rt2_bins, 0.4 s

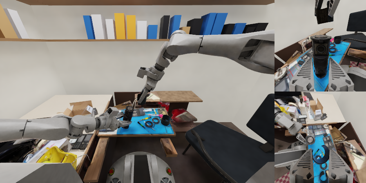R 323 -3 265, 19 39 -90, 98 -18 13, 73. L 280 100 108, 65 -57 -51, -72 -66 -19, 71. Base. Camera -239 24 607, 89 0 -46, -1 -100 0

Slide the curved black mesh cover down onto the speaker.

0 113 165 126 122 125 128 159 127 129 123 100 129 150 159 128 128 128
